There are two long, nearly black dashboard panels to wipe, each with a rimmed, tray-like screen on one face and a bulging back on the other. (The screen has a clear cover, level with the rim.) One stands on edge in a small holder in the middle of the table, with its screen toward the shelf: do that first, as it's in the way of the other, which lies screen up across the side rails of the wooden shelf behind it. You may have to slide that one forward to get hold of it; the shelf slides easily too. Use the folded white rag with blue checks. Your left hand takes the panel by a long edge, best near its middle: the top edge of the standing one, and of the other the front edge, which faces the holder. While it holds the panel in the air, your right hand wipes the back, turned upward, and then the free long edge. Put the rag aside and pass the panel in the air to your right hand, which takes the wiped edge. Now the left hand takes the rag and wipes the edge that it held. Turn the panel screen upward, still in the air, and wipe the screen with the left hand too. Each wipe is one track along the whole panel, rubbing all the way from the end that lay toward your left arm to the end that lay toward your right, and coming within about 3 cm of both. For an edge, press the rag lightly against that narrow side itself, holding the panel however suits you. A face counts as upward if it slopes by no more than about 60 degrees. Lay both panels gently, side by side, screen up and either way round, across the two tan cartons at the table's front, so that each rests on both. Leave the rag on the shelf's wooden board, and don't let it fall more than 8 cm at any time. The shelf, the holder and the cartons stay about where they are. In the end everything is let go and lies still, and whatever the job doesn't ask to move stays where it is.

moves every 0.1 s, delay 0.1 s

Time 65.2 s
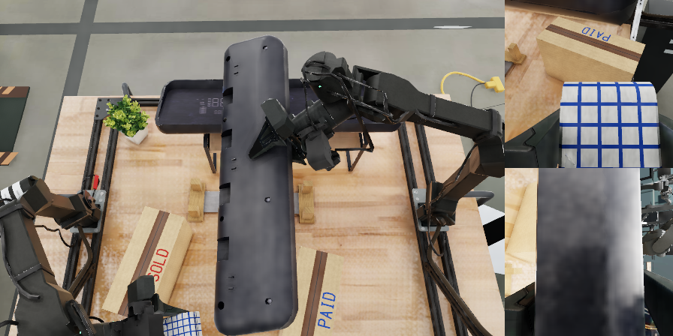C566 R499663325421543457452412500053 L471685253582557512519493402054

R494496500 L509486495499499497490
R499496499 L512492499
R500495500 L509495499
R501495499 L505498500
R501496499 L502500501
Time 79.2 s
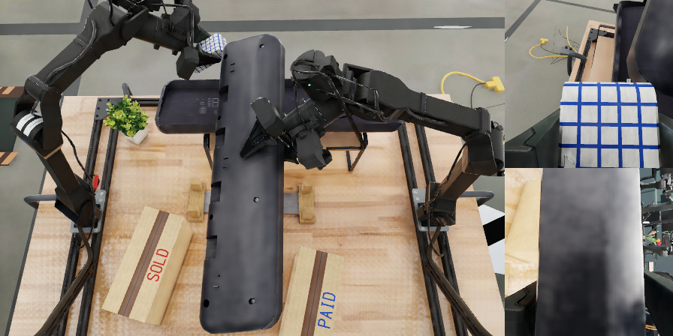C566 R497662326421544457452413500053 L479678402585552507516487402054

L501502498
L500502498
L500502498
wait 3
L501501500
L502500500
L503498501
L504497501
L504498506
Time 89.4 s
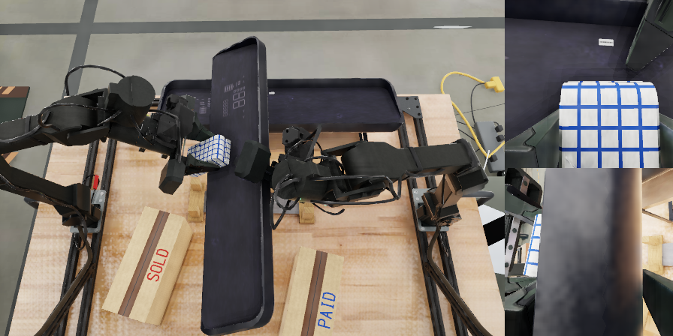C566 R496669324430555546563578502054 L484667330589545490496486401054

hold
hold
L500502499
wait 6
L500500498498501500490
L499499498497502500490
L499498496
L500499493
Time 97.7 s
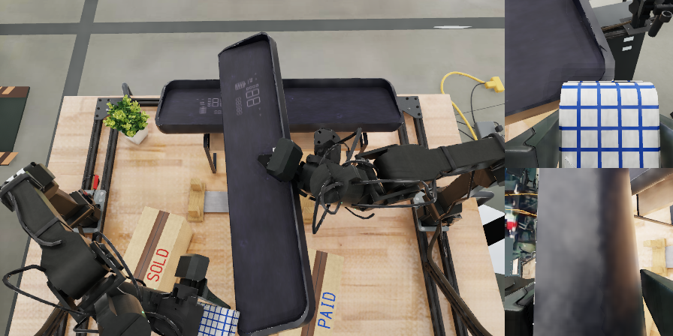C566 R509666324425545549552585501054 L488673258579559483476504403054

R553490498499504516490 L513535558505500511490
R553491498500504515490 L514537556503500509490
R552492498500504515490 L515540554502501509490
R544493498500503513490 L516542551501501508490
R537494499500503511490 L516543550500500508490
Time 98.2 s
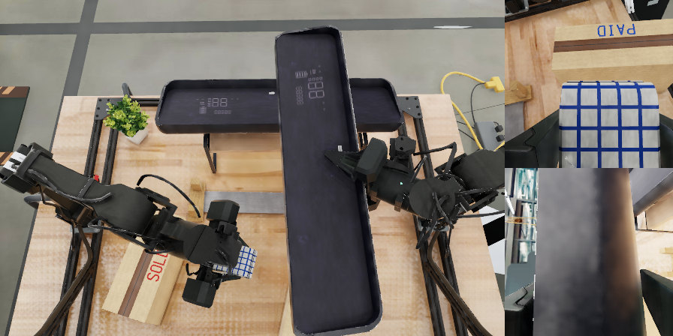C566 R535660323419523553526596498054 L495693286566574486474506404054

R523497499500502506490 L515545547498500507490
R512500499501501503490 L514546546498500506490
R503501500 L513550538498500506490
L512554529499500506490
L512559515500500507490
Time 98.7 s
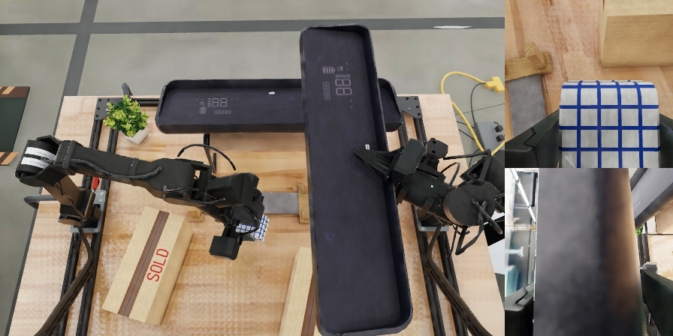C566 R544658323418515555516599497054 L501717309556581484474499404054

L513563506501500507490
L512560501501500506490
L511554500501500504490
L508539500501500503490
L506527500
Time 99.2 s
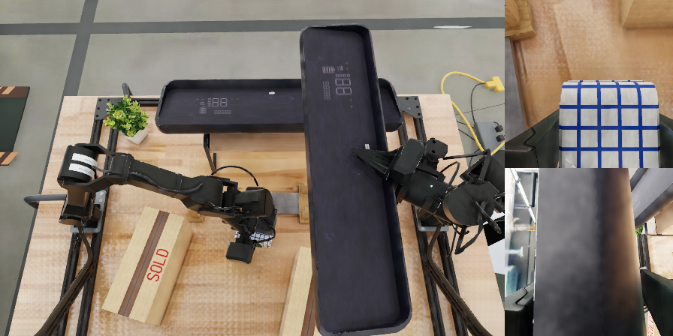C566 R544658323418515555516599498054 L505747311547587484474497404054

L503513500501500500523
L502506501501500499523
L502502501500500499518
L502499501
L501498501
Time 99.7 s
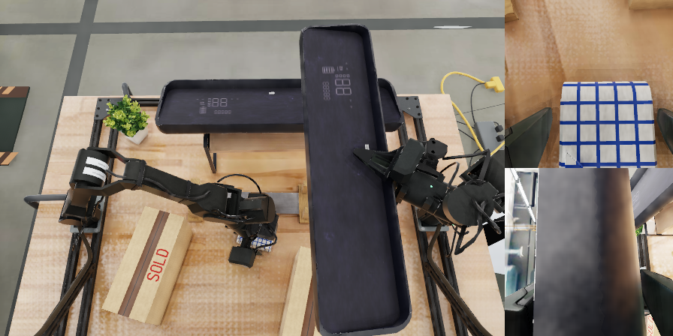C566 R544658323418515555517599498054 L506753310546588485473497404076

L502498502
L502498502
L502498501
L501498501
L502498501
L502498501
L501498501
L501498501
L502498501
L501499501
L502498501
L501499501
L501498502
L501498501
L502497501
L502497501
L502498501
L502497501
L502498501
L502497502
L502498501
L502497501
L499492501
L498487502500499497500
L494475504499499494500
L490466506498499492500
L490456513498497491500
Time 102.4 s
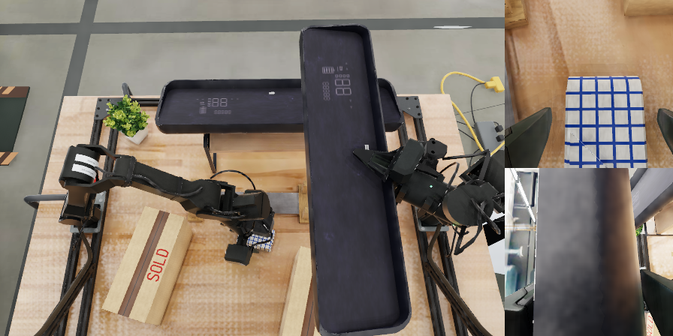C566 R544658323418515555517599498054 L504747311549585484473498404076

L492451519498495491500
L495447529499493491505
L496445535499491492505
R500500499 L494443538499489492500
R499501497499499500490 L490443538499489493500
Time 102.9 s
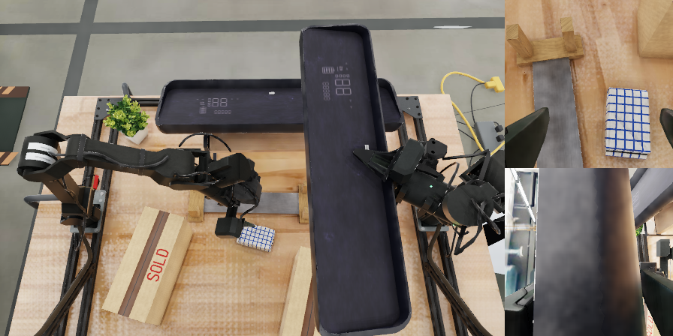C566 R544658323418515555517599498054 L501722324563577488484498401080

R495505486499494500490 L485443538500489493500
R491508477498489501490 L482444537500489493500
R487515459498481501490 L477445535500488492500
R485519447498476502490 L472446533501488492500
R488519439499473504490 L467448531501488492500
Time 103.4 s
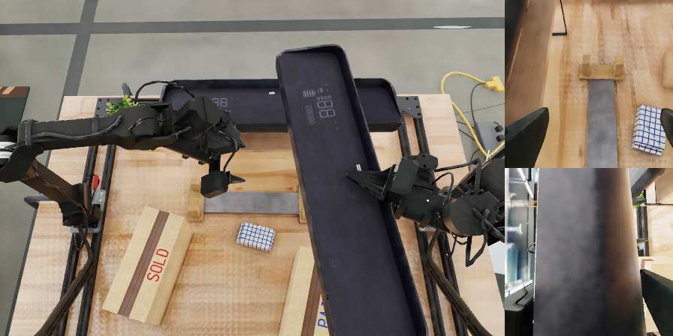C566 R539664308407516534516599499054 L491692343573568502505498400080

R491517437499471505490 L464448529501488492500
R486514440499473504490 L459450525501488493500
R480510443499475503490 L455451521502488493500
R467508449499478502490 L451455517502489493500
R457507455499481501490 L448456514502488492500
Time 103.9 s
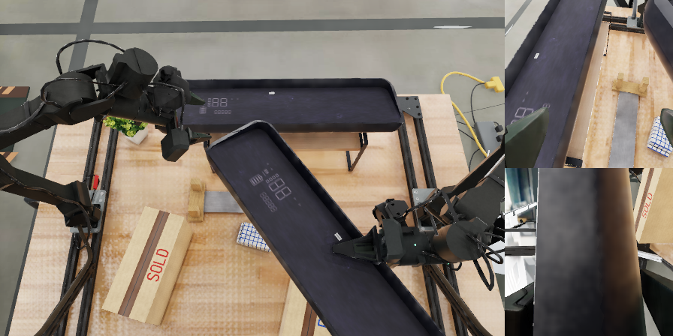C566 R532671282401512494512599503054 L473670354578560517522499403080

R448510462499482501490 L449461509502488492500
R446512465499482501490 L452465504502490493500
R445517471499481501490 L463475503502492495500
R445520475499481501490 L473482501502494496500
R446526483499480502490 L487491500501497498500
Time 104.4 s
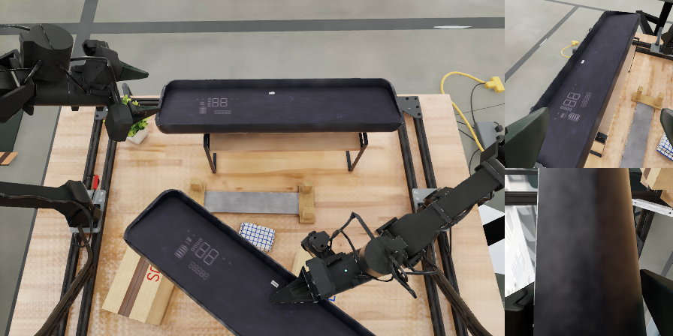C566 R506681264408513464513599504054 L451654357580550532538498408080

R447531489500480503490 L494495500
R455535497500482503490 L498498501
R462536501499484503490
R476531503499489502490
R485527502500493502490
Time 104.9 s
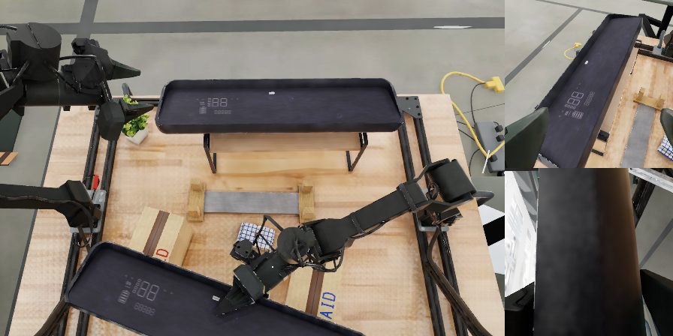C566 R481702262423511437510599505054 L449653357580550534540498408080

R494515500500497502490
R499508499
hold
R501497500
R501497500
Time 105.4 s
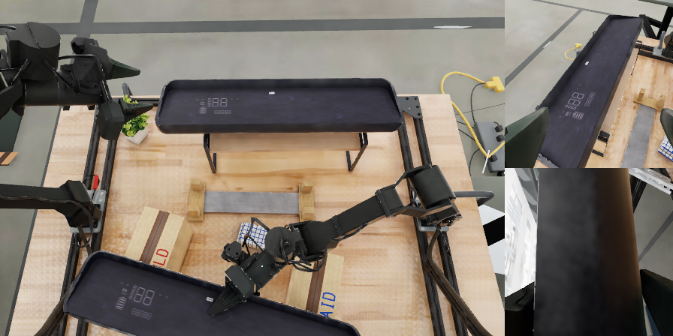C566 R480708261425510435509599505054 L449652357580549534540498408080

R501497500
R501497500
R501496499
R501496500
R500496500
R500497500
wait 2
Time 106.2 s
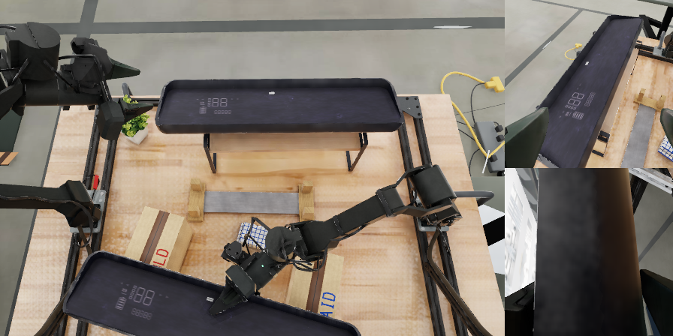C566 R480707261425510435509599505054 L449652357580549534540498408080

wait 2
R500500500
R500502499
R499506500
R499509500
R499511500500499500490
R499513500
R499511500
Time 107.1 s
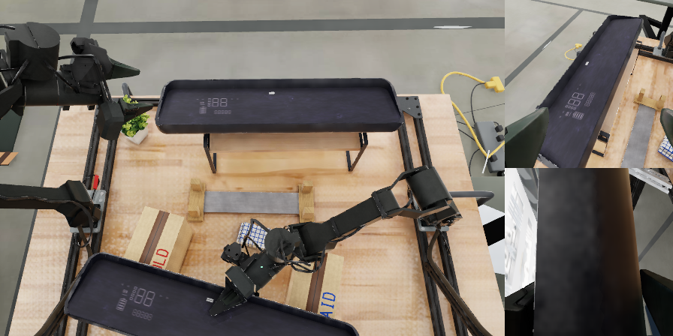C566 R480710261425510434508600505054 L449652357580549534540498408080

R499510500
R499507500
R500506499500499500490
R500506500
R500504500
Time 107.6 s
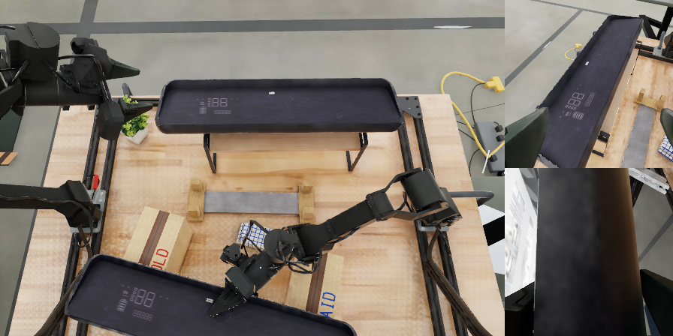C566 R479713261425508434507600505054 L449652357580549534540498408080

R500503500
R500503501
R500503500
R500503500
R500503500
R500502500
R500503500
R501502499
hold
R500503500
R500505500
R500506500
R501507500
R501505500
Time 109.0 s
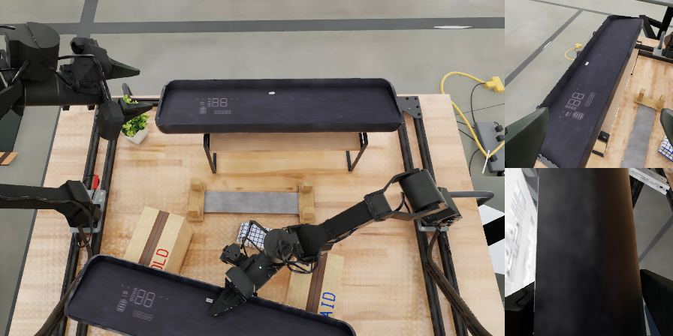C566 R479714261425508434506600505054 L449652357580549534540498408080

R501505500
R500503500
R500504500
hold
R500503500
R500503500
R501503500
hold
R500503501
R500503501
R500502500
R500503500
R500503500
R500503500
hold
R501502500
hold
R500503501
R500502500
R500502500
hold
R500502500
hold
R500503501
R501502500
R500502500
R500504500
R501505500
R502505502500500500527
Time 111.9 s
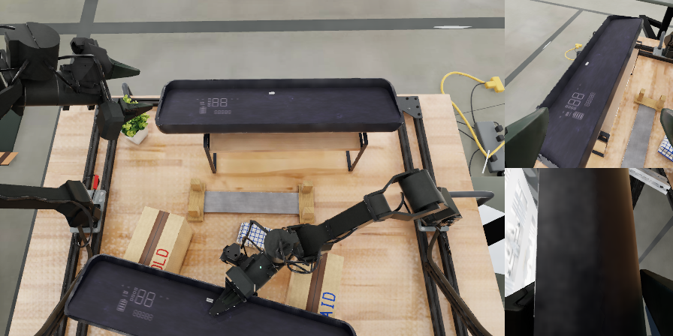C566 R479714262425507434505600504054 L449652357580549534540498408080

R503505504501500500527
R508504511501500499521 L505502501502500502500
R513502517 L510504504503499503500
R518503525 L523511509507498508500
R521502530501501500500 L534516513510498513500
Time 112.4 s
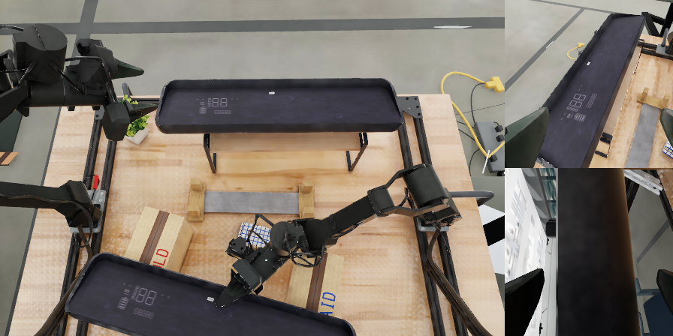C566 R483715266426507433506600504080 L452653358579550536540503408080

R516504530506504499500 L546524514514497517500
R509506528510506498500 L553528516516497519500
R500512525517509497496 L556532513518498520500
R495514522522510496500 L554532511519499520500
R493516522527511494500 L553535507520499521500
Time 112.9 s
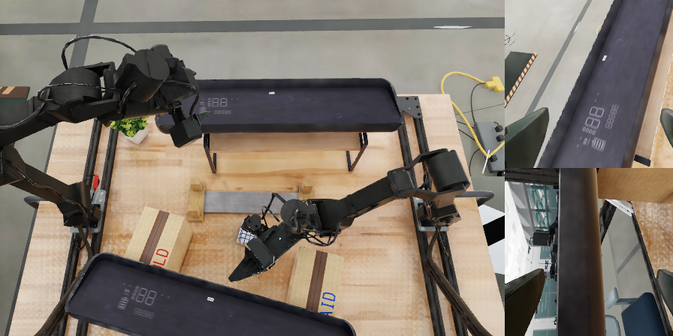C566 R488717280421520442509597521078 L476667365560560553536539415080

R495516522528509494500 L552537506520500521500
R500518522529507493500 L551539503521500520500
R504520524530505492500 L549541500522501520500
R508520524530503491500 L543540497522501519500
R511522524529502490500 L539539494521501518500
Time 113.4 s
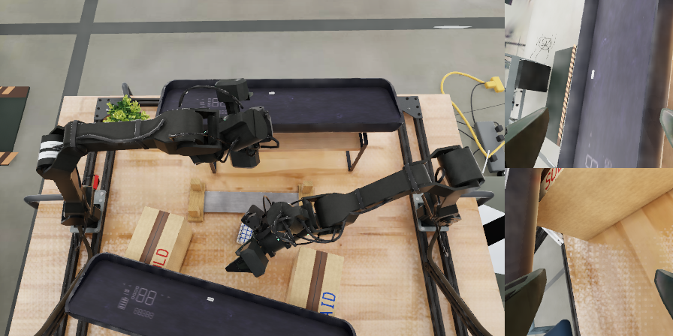C566 R488725292420551470524574563077 L501687366540555574513576437080

R514522524529500489500 L529529495516500513500
R517523525529498488500 L520522496512500509500
R520522526528496488500 L510511498506500505500
R521521526528496487500 L504504499503500502500
R521519523525495488500
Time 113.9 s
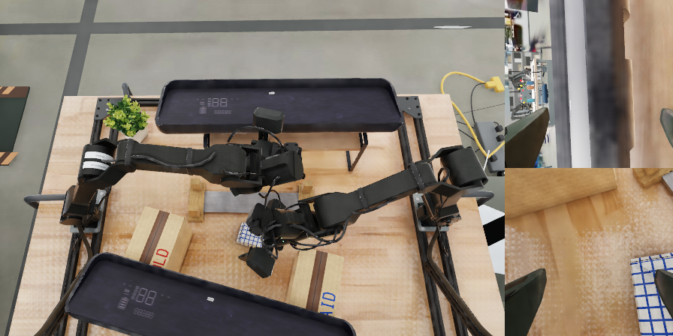C566 R496734305432573498530530591077 L512699364532544584496589455080

R519517521522495489500
R515513515516496491500
R511509511511498493500
R505505506505499497500
R502503502
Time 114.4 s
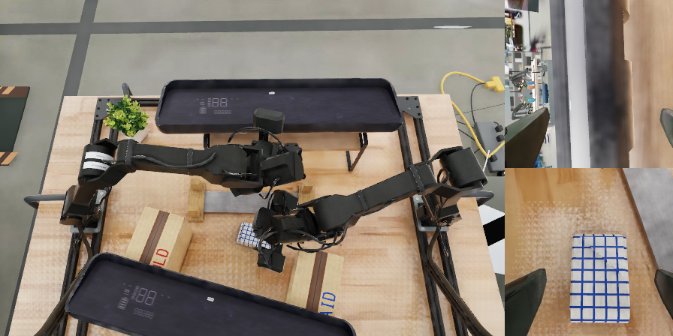C566 R503739312443580516525499597077 L512700364532543584497589455080

R502503501
R501502501
R501502501
hold
R501502501
hold
R501502501
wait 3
R499504500500500499500 L501501503
R497507500500500498500 L502503507
